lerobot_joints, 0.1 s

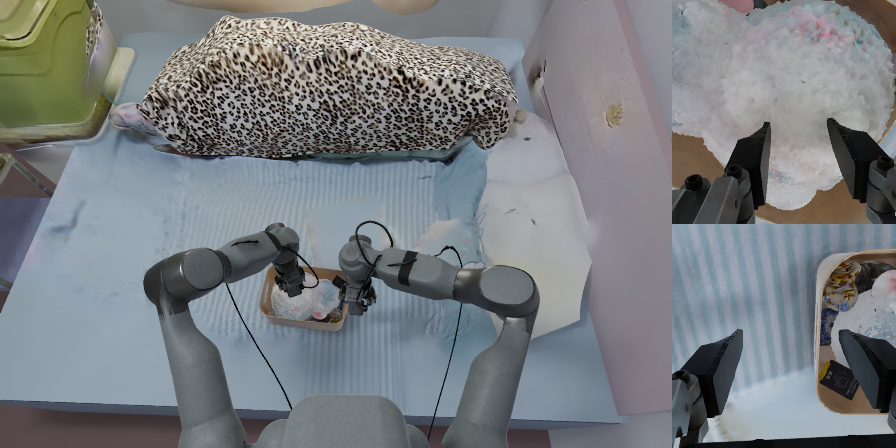R joints 36 68 -85 91 2 17 -70, 439 -36 198, -2 -1 -100, 9 100 -1, 64. L joints -47 -72 121 -80 -17 -23 41, 502 171 135, -3 -2 -100, -41 91 0, 36. Camera 49 10 1413, 48 2 -88, 4 -100 0
{"right_j1.pos": 35.8, "right_j2.pos": 68.4, "right_j3.pos": -84.6, "right_j4.pos": 90.5, "right_j5.pos": 2.2, "right_j6.pos": 17.2, "right_j7.pos": -70.0, "right_grip.pos": 64, "left_j1.pos": -46.7, "left_j2.pos": -71.8, "left_j3.pos": 120.5, "left_j4.pos": -80.0, "left_j5.pos": -16.9, "left_j6.pos": -23.4, "left_j7.pos": 40.9, "left_grip.pos": 36}

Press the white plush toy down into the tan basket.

{"right_j1.pos": 35.8, "right_j2.pos": 68.4, "right_j3.pos": -84.6, "right_j4.pos": 90.5, "right_j5.pos": 2.2, "right_j6.pos": 17.2, "right_j7.pos": -70.0, "right_grip.pos": 65, "left_j1.pos": -45.2, "left_j2.pos": -70.9, "left_j3.pos": 119.0, "left_j4.pos": -79.5, "left_j5.pos": -15.6, "left_j6.pos": -22.9, "left_j7.pos": 41.6, "left_grip.pos": 36}
